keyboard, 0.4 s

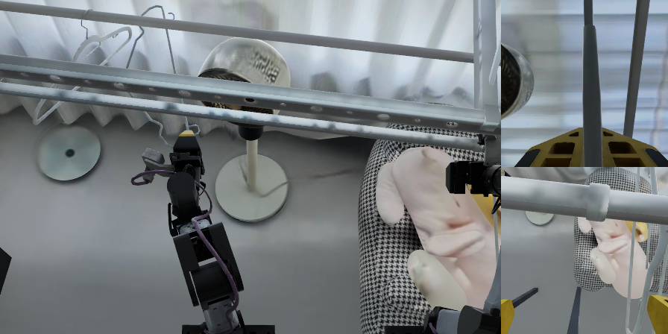R 458 1127 519, 1 88 48, 100 -1 0, 94. L -141 1247 676, -1 1 100, -3 -100 1, 6. Camera 1445, 0 90 43, 100 0 0

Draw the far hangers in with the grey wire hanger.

L> d31 k1 e5 x6
